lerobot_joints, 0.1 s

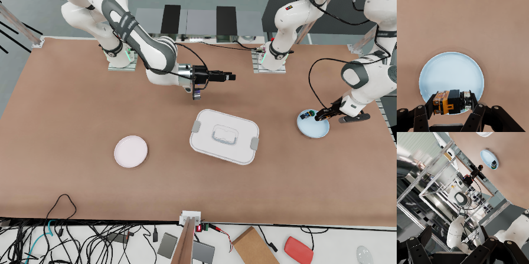R joints 24 24 31 -107 124 135 -14, 396 170 375, 1 100 0, -71 1 -71, 89. L joints 23 7 0 -139 -2 147 15, 457 712 115, 2 -1 -100, 15 -99 1, 66. Camera 836 28 933, -33 0 -95, -2 100 0
{"right_j1.pos": 24.5, "right_j2.pos": 23.8, "right_j3.pos": 30.5, "right_j4.pos": -106.9, "right_j5.pos": 124.3, "right_j6.pos": 135.1, "right_j7.pos": -14.4, "right_grip.pos": 100, "left_j1.pos": 23.5, "left_j2.pos": 7.0, "left_j3.pos": -0.2, "left_j4.pos": -139.3, "left_j5.pos": -2.5, "left_j6.pos": 146.7, "left_j7.pos": 15.3, "left_grip.pos": 74}

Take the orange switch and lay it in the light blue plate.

{"right_j1.pos": 24.5, "right_j2.pos": 23.8, "right_j3.pos": 30.5, "right_j4.pos": -106.9, "right_j5.pos": 124.3, "right_j6.pos": 135.1, "right_j7.pos": -14.4, "right_grip.pos": 100, "left_j1.pos": 23.4, "left_j2.pos": 10.7, "left_j3.pos": 0.3, "left_j4.pos": -137.1, "left_j5.pos": -0.8, "left_j6.pos": 147.1, "left_j7.pos": 14.3, "left_grip.pos": 29}
